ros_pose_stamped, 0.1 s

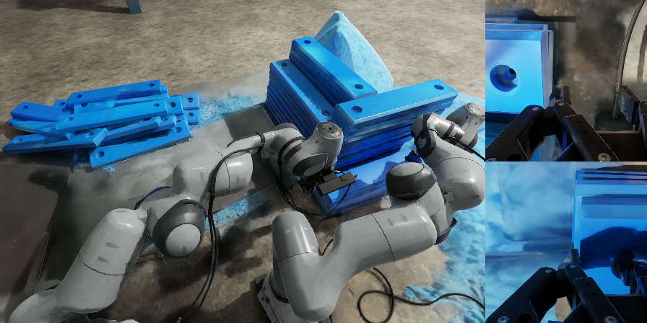R 295 -1030 103, 18 -9 -98, -5 99 -10, 40. L 262 -494 142, 1 -11 -99, -7 99 -11, 51. Camera -129 -79 944, 59 -19 -78, -30 -95 0
right_pose: {position: {x: 0.2947, y: -1.0304, z: 0.1029}, orientation: {x: -0.029, y: 0.994, z: -0.047, w: 0.092}}
right_gripper: {position: 0.0396}
left_pose: {position: {x: 0.2623, y: -0.4944, z: 0.1423}, orientation: {x: -0.034, y: 0.998, z: -0.057, w: 0.003}}
left_gripper: {position: 0.0514}

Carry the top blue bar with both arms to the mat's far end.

right_pose: {position: {x: 0.2945, y: -1.0302, z: 0.1051}, orientation: {x: -0.029, y: 0.994, z: -0.047, w: 0.092}}
right_gripper: {position: 0.0000}
left_pose: {position: {x: 0.2625, y: -0.4944, z: 0.1424}, orientation: {x: -0.035, y: 0.998, z: -0.058, w: 0.002}}
left_gripper: {position: 0.0524}
